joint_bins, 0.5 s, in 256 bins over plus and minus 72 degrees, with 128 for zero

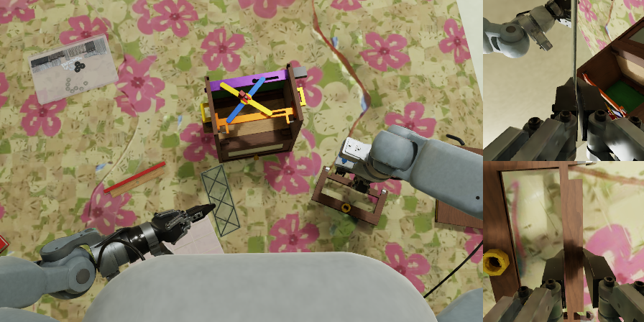R joints -19 38 -63 82 27 -41 -26, 335 -292 41, -2 4 -100, 92 -40 -3, 17. L joints 31 -19 75 -110 87 27 -26, 245 65 282, 43 -86 -26, 42 44 -79, 3. Camera 97 6 1200, 26 0 -97, -2 -100 0

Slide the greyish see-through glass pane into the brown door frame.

137 113 121 154 163 129 159 0 128 128 128 128 128 128 128 0
